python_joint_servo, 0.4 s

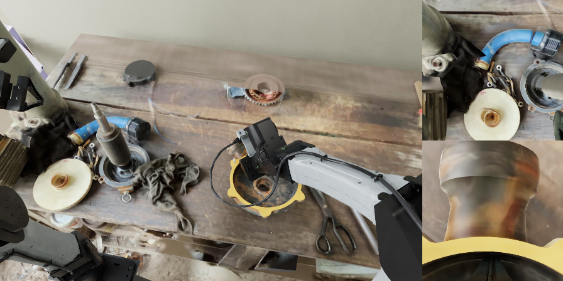R joints 39 107 67 -23 5 -1, 348 -50 43, 41 21 -89, 61 -79 9, 0. L joints 41 89 111 -88 17 36, 270 482 310, 49 4 -87, 4 -100 -3, 98. Camera -21 8 709, 54 10 -84, 17 -98 0
right.servo_j([0.680, 1.864, 1.177, -0.410, 0.094, -0.020])
right.gripper.move(0.000)
left.servo_j([0.720, 1.549, 1.935, -1.532, 0.293, 0.627])
left.gripper.move(0.098)

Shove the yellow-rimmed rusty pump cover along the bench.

right.servo_j([0.569, 1.953, 1.335, -0.489, 0.088, -0.098])
left.servo_j([0.718, 1.552, 1.929, -1.525, 0.298, 0.642])
